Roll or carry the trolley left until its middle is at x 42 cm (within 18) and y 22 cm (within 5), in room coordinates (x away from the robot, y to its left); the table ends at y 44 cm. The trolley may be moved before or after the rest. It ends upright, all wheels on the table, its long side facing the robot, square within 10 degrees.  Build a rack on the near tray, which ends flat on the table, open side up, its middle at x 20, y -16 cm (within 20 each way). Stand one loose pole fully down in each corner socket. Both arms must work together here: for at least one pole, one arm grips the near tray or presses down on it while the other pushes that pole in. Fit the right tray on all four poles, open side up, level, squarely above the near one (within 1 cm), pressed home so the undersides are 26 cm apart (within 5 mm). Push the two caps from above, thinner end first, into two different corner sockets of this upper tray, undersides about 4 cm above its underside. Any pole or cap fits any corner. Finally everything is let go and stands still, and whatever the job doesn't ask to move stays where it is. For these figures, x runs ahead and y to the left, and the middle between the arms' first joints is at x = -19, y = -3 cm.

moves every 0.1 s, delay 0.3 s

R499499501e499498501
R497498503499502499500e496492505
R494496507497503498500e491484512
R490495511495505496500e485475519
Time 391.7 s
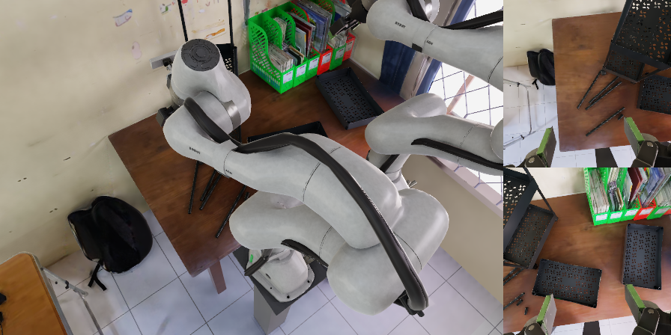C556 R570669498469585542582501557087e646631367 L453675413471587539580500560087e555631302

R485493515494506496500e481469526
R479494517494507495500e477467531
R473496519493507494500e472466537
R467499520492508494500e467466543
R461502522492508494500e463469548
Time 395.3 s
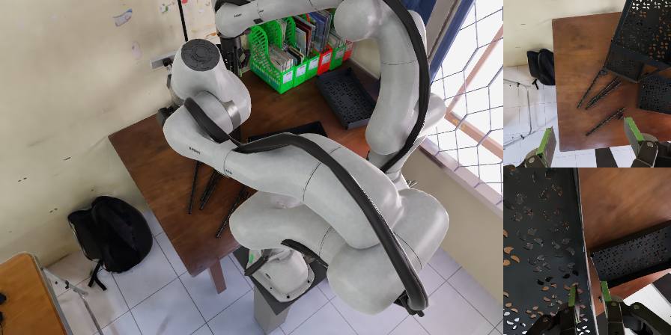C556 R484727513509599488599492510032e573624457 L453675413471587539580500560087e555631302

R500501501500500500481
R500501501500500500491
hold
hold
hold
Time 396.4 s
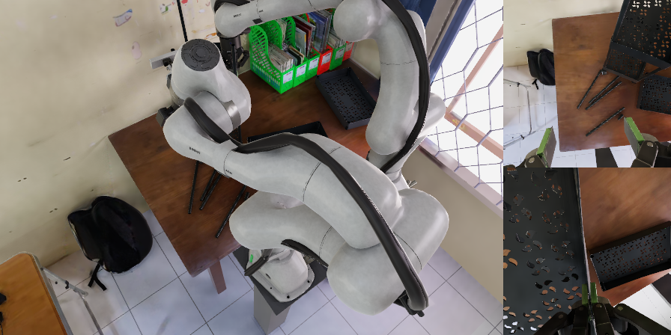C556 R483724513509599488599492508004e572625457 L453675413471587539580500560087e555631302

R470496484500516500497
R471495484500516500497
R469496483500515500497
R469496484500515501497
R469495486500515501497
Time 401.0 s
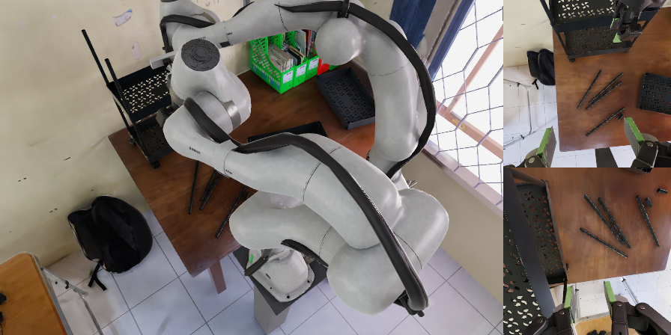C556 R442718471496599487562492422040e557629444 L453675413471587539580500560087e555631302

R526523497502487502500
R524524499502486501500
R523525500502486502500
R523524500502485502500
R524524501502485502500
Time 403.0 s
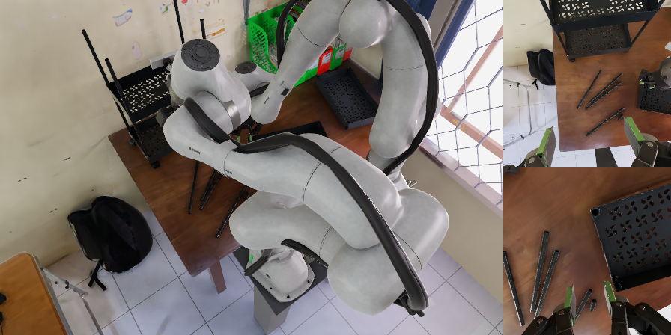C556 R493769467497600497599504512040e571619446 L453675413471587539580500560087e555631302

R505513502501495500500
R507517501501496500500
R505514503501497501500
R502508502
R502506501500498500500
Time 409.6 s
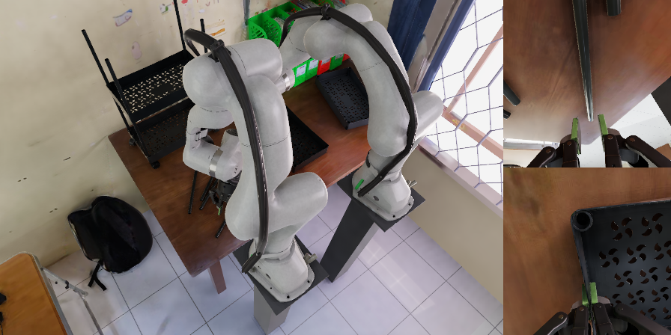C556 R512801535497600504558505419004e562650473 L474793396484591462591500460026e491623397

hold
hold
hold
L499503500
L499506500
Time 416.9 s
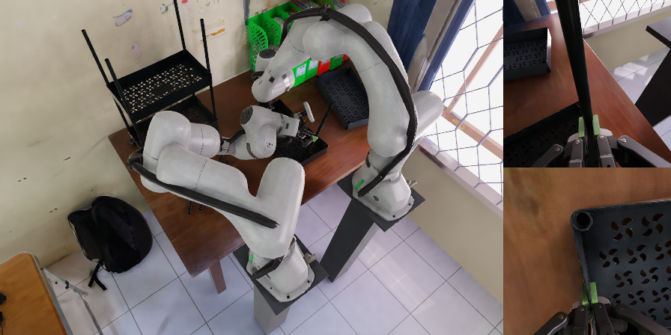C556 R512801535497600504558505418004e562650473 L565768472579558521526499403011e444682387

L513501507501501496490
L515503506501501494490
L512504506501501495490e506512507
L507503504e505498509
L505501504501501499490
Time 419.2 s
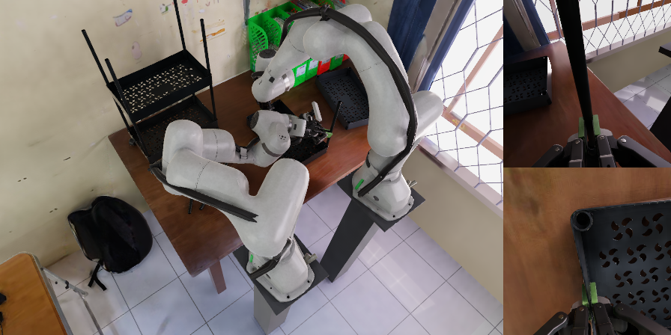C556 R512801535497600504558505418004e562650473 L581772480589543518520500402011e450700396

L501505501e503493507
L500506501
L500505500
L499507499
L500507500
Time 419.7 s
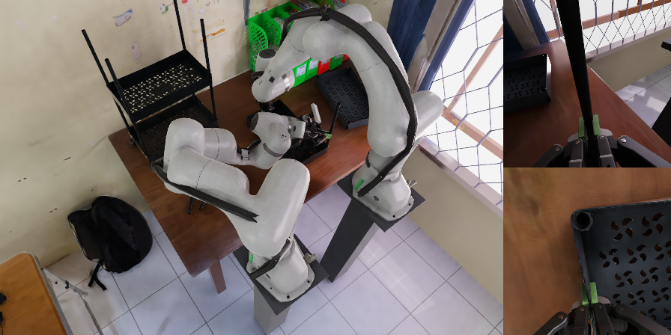C556 R512801535497600504558505418004e562650473 L581775480589543518519500402011e451699397

L500505500e502497504
L500506500e503495505
L500506500
L500505500
L500505500
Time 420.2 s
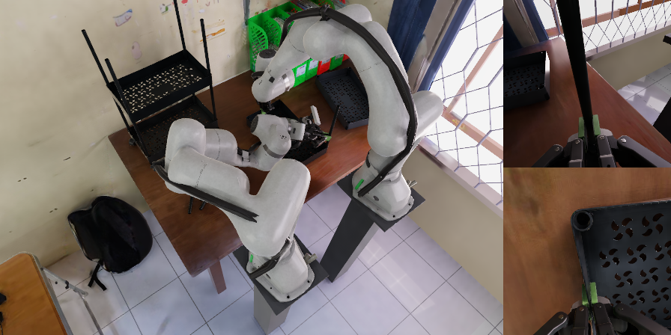C556 R512801535497600504558505418004e562650473 L581778480589542518519500402011e452700398

L500505500
L500505500
L500505500e502499503
L500500500
hold
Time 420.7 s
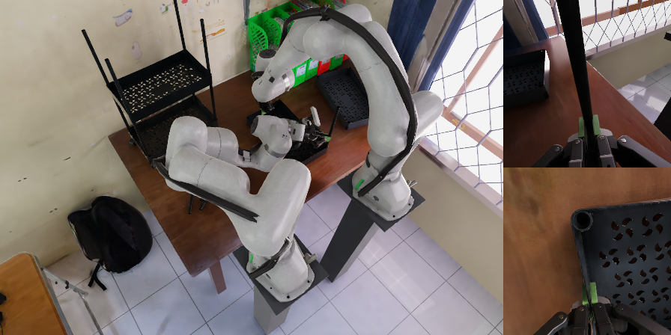C556 R512801535497600504558505418004e562650473 L581779480589542518519500402011e453699399

hold
hold
hold
hold
R500500500500500500533 L500500500500500499518
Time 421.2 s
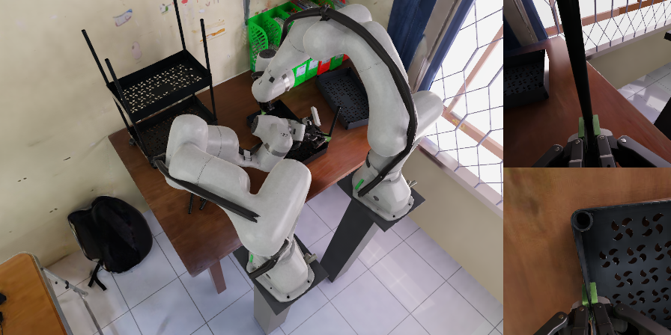C556 R512801535497600504558505418004e562650473 L581779480589543517519500402011e453698400

R500500500500500500533 L500500500500500499518
R501500500500500500531 L500500500500500500518
R501500499500500500521 L500500500500500500510
R501487499500500500512 L493497499500500502500
R500474500 L485495497499499503500e495479498
R509466502499497500500 L475493494499498504500
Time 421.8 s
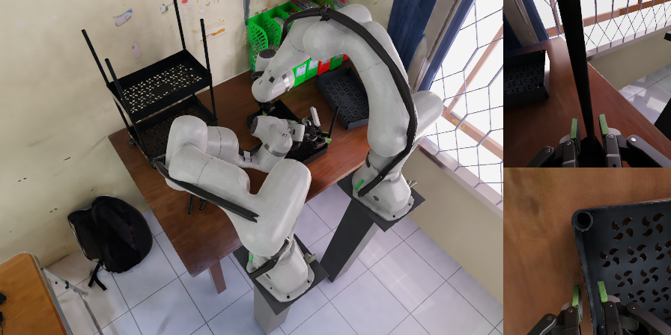C556 R512801535497600504558505418029e562649473 L581779480589542518519500402029e452698399

R519470504499494499500 L472492492499498505500
R519481504500496499500 L480494494499498504500e493477492
R521489505500495499500 L478497492497497505500
R525494505499491499500 L474499490496495507500
R535494511499490500500 L466500486496493509500
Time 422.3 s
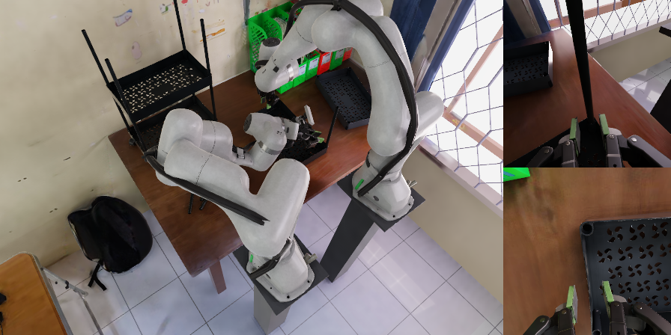C556 R517788537497600504561505421036e567641471 L571776478586548519522500402029e449688396

R535492511499491500500 L466500484496493509500
R531492508499491499500 L469501484496493509500
R530492507499490499500 L469502486495493509500
R531492509499490499500 L468501486495493509500
R533492510499491500500 L468501486495493509500
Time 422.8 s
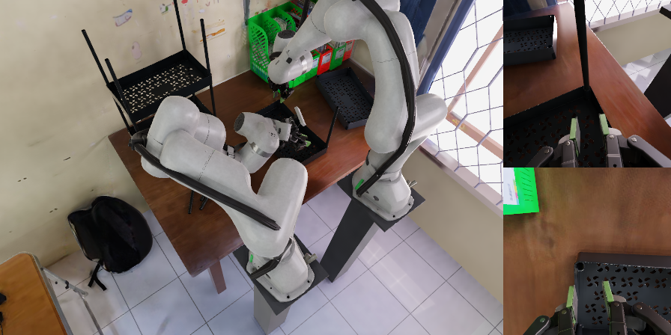C556 R532784542498600503573504432036e576636473 L556776473576560524532497405029e448671392

R532493509499491499500 L468501485496493509500
R531492508500491499500 L468501485496494510500
R531492508500490499500 L468501486495493509500
R531493508499490500500 L468501486495493509500
R533495509499491500500 L469502486496493509500
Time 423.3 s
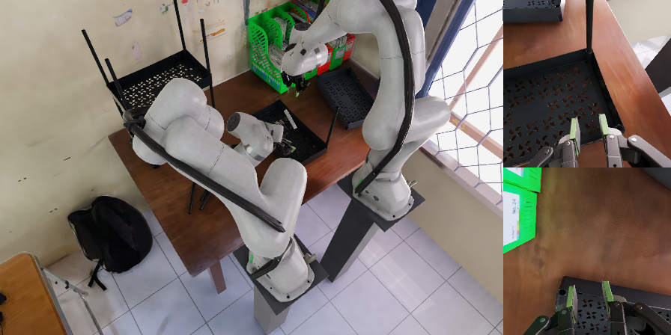C556 R549780547500600502584502446036e586632474 L539777466562574527544496411029e452652388

R533495509499491499500 L468502485495493509500
R531496507499490499500 L469502486495493509500
R531496507499490499500 L469502487495493509500
R533498508499491500500 L469503486494493509500
R533499507499491499500 L469504486494493508500
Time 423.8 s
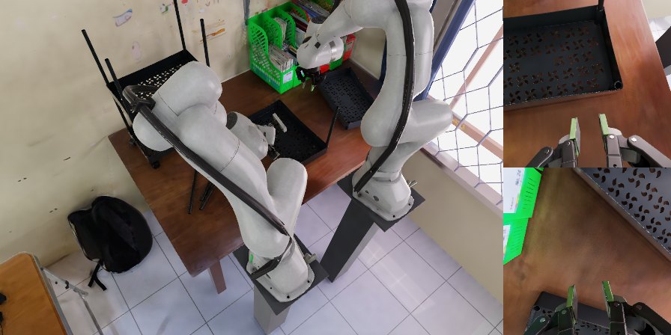C556 R566777553501600502592500462036e595630475 L521778459545585527556496417029e461637386

R532501507500491499500 L468504486493492508500
R532502507500491499500 L468504486493492508500
R533503507500491500500 L469505486492492507500
R534505507499491500500 L470505487492491507500
R532506507499490500500 L468507487491491506500
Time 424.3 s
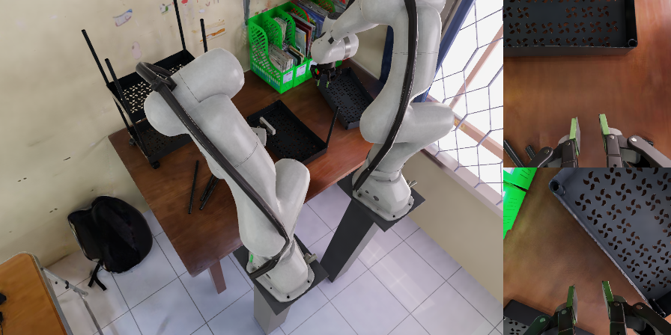C556 R583777557502600502598498478036e603629476 L504780451529593522568497427029e472626385

R532507507499490499500 L468507487491491506500
R532507506500491499500 L469507487490490505500
R532507506500491499500 L468507487490490505500
R533507507500491500500 L469507487489490505500
R533507508499491500500 L468507488489490506500
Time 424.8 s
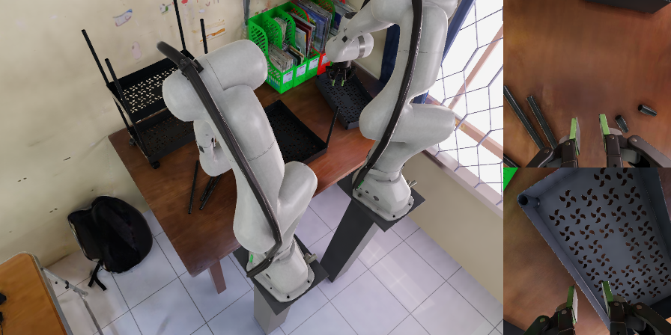C556 R601779560504600501600496496036e611631478 L488783444515598511580494440029e483621389

R533506508499491500500 L468508487490490506500
R532506506499491499500 L468508487490490505500
R531506506500491499500 L467509485489490505500
R532507506500491499500 L467508487489490505500
R533507508500491500500 L469508488490490506500
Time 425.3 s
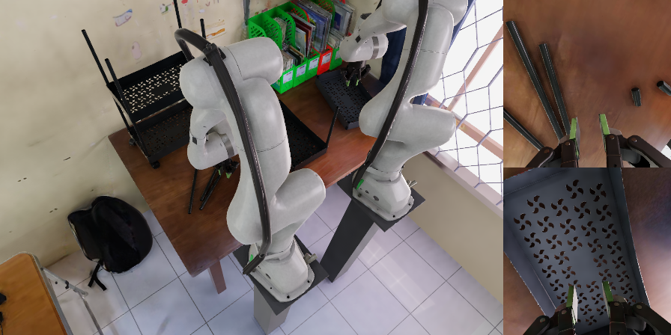C556 R619782564505600501599495513036e620635480 L472786437506600494590492458029e491621395

R533507508500491500500 L468509487490490505500
R526506506499493500500 L467508486489490505500
R518505504499495500500 L470507488490491505500
R507502503 L481504493493495504500
R503501501 L485504493495496503500
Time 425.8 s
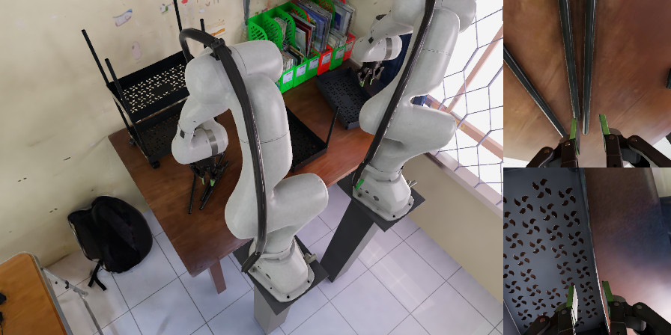C556 R637784567506600502595494529036e628638481 L455790429501597477597494478029e492626401

L485503493495495502500e494508505
L482504493495495502500
L486504495495496502500
L492503496497498502500
L493502497497498502500
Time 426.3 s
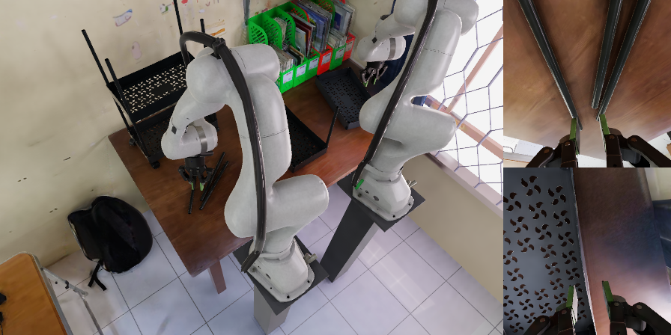C556 R640785568506600502594494532036e630640482 L445792425499594466599497489029e491631406

L493501496498498501500
L491502496497498501500
L492502497497498501500
L493502497497498502500
L495502498
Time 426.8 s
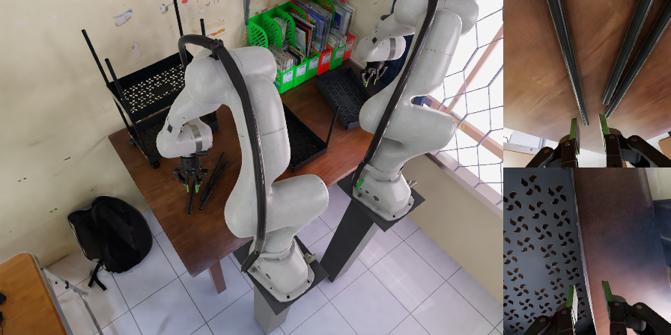C556 R640785568506600502594494532036e630640482 L441793423499592461600499494029e489634408

L497501498
L498501499
hold
hold
hold
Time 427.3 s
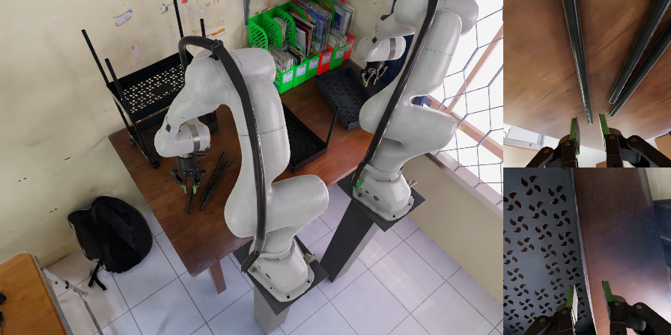C556 R640785568506600502594494532036e630640482 L439794422498591459600500496029e489636409

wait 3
L500505500
L500510500
L500517500
L501520501500500499500
L501517501
L501512501
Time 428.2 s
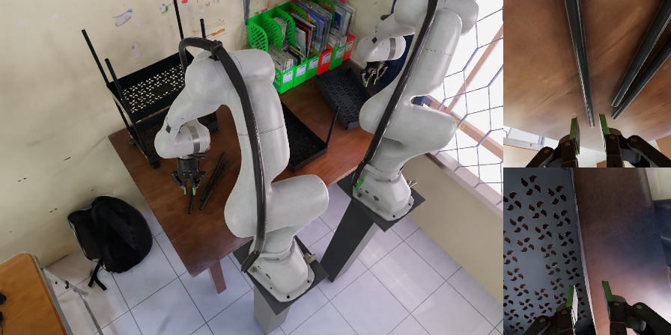C556 R640785568506600502594494532036e630640482 L438797422497591458600501496029e488638411

L501507501
L501506501
L501505501500499499470
L501502501500499499470
L501500501500500499473
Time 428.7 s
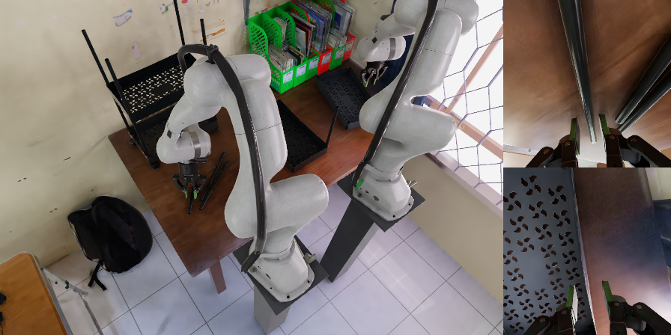C556 R640785568506600502594494532036e630640482 L438803422498591458600500496029e486643413

L501500501500500500483
L502500500500500500488
L501500500500500500488
L501487500503501499488
L501474501506503499490
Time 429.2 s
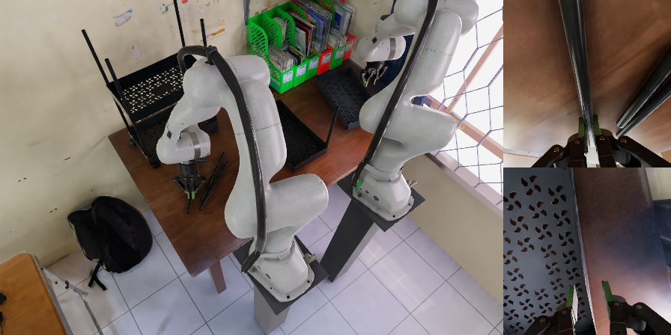C556 R640785568506600502594494532036e630640482 L438804422498591458600500496011e486643413

L509465510510505498490
L516467519512506498490
L522480526511506497490
L522488526510506497490
L520491526509505497490
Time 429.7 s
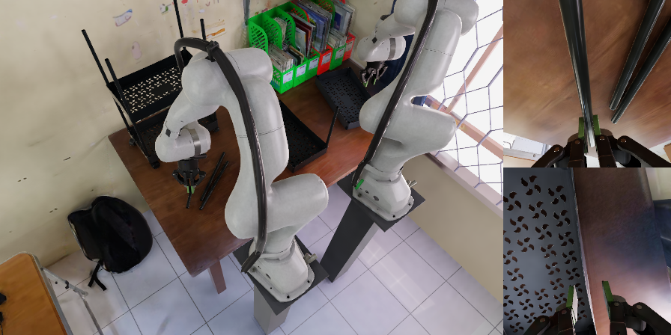C556 R640785568506600502594494532036e630640482 L440794426498594467600499491011e487634407

L521490526509505497490
L521488526509505496490
L520489526510505496490
L520489526509505497490
L521488526509505497490
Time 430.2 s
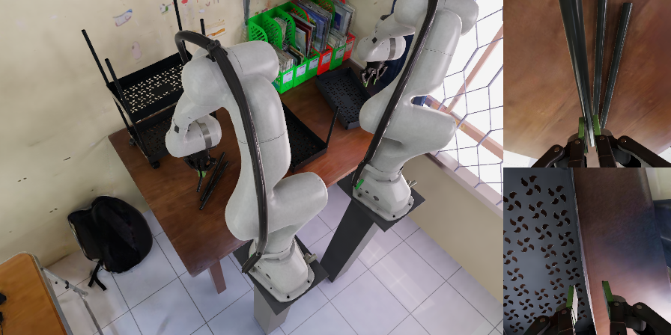C556 R640785568506600502594494532036e630640482 L451787440500599484598497480011e490626401

L522488527509505497490
L520489526510505497490
L520489525510505497490
L521488526509505497490
L521488526509505496490
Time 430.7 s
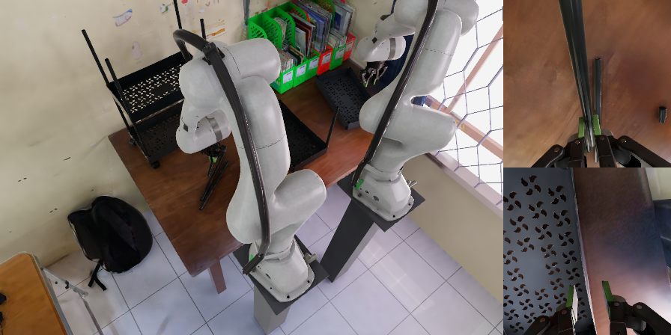C556 R640785568506600502594494532036e630640482 L462781454504600501595496470011e489623396

L520489527509505496490
L520490527509505496490
L520492528509505497490
L522492529510505496490
L521493528509505496490
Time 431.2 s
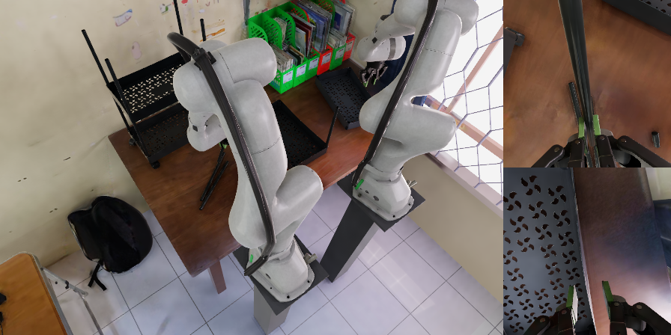C556 R640785568506600502594494532036e630640482 L472775468511598516592497460011e486622393

L520494528509504495490
L521494530509504495490
L521495530509504495490
L520496528508504495490
L521496529508504495490
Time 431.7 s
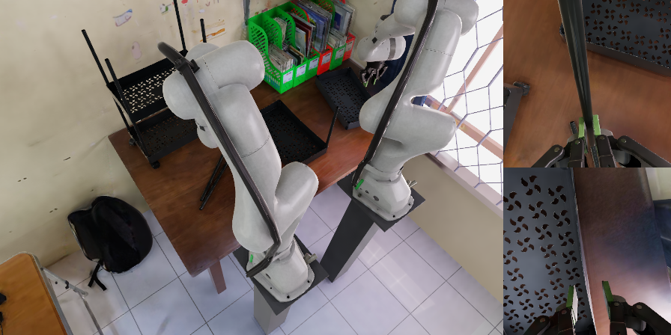C556 R640785568506600502594494532036e630640482 L483771483519593530588498452011e480626393

L521497529509504494490
L521499529508504494490
L520500529508504494490
L521499530508504495490
L522498530508503494490
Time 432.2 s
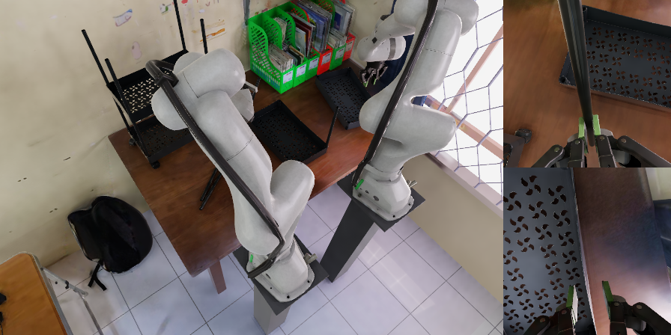C556 R640785568506600502594494532036e630640482 L494770498530586542584497445011e470635395

L520499529508503494490
L520498530508504494490
L520498530508504494490
L521499529508504494490
L521499529508504494490
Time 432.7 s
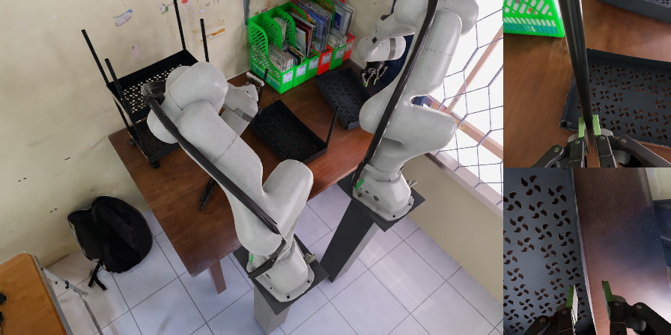C556 R640785568506600502594494532036e630640482 L506769513542575551579497439011e461650399

L521499529508504494490
L521498530508504494490
L521499530508504494490
L522500530508503494490
L520501528507503494490
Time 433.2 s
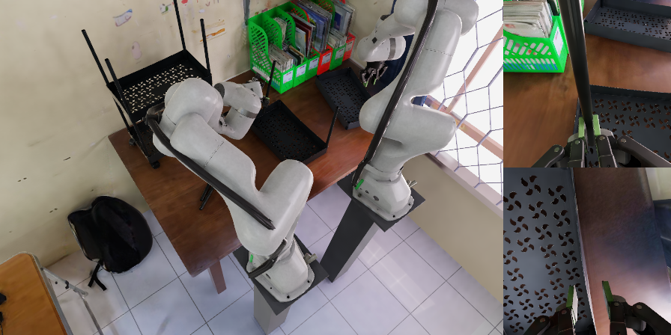C556 R640785568506600502594494532036e630640482 L517769528553563557575498433011e457668403

L513501518505502497490
L510502514504502497490
L510501512503502497490
L512503513503501497490
L509504511503501498490
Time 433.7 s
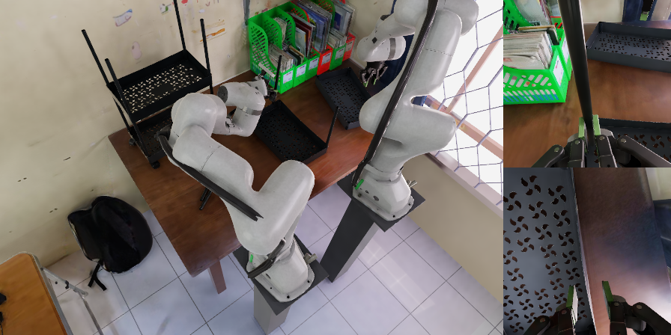C556 R640785568506600502594494532036e630640482 L526769540561551561571499430011e458685407

L508500508503501498490
L504502506
L504502505501500499490
L506501506502501499490
L506501507502501498490
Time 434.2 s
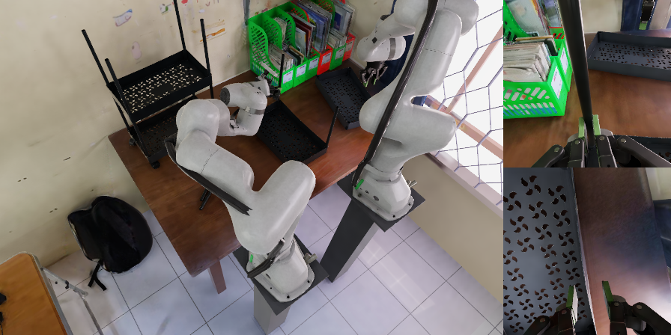C556 R640785568506600502594494532036e630640482 L531771545564545562569499428011e461692409

L504503506
L503501505
L502499503
hold
hold
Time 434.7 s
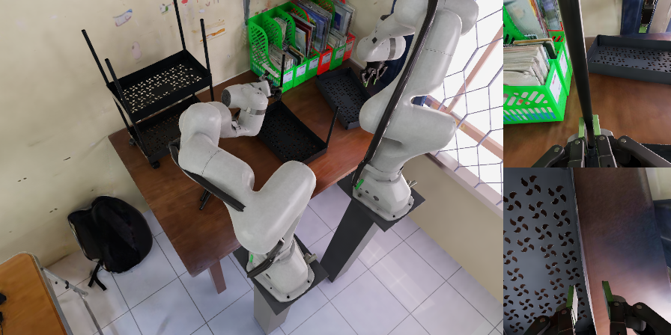C556 R640785568506600502594494532036e630640482 L533772547566543562569499427011e462696410

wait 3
L499502500
L497505499
L497505499
L498505500
L499505501
L500505501
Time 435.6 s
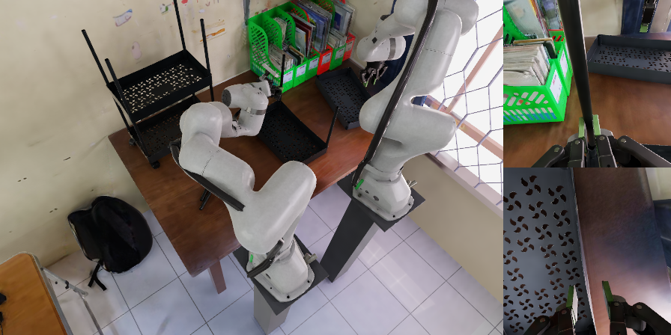C556 R640785568506600502594494532036e630640482 L533773547566543562569499428011e463697410

L500506500
L500507500
L500506501
L501507501e504497504
L500506501e505496505
